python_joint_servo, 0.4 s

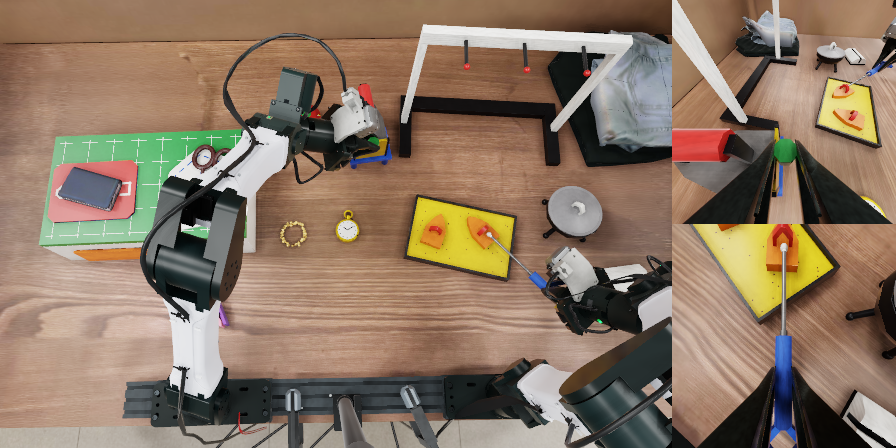R joints -53 83 36 -45 -30 -95, 180 -354 45, 39 32 -86, 64 -77 1, 16. L joints -20 125 88 -16 51 45, 443 -37 118, 12 -86 -50, -99 -14 0, 20. Camera 25 35 903, 32 0 -95, -2 -100 0
right.servo_j([-0.933, 1.446, 0.621, -0.782, -0.531, -1.657])
right.gripper.move(0.016)
left.servo_j([-0.341, 2.176, 1.529, -0.272, 0.886, 0.791])
left.gripper.move(0.020)

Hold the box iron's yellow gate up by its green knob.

right.servo_j([-0.967, 1.451, 0.634, -0.817, -0.529, -1.702])
right.gripper.move(0.000)
left.servo_j([-0.339, 2.175, 1.523, -0.268, 0.881, 0.792])
left.gripper.move(0.042)
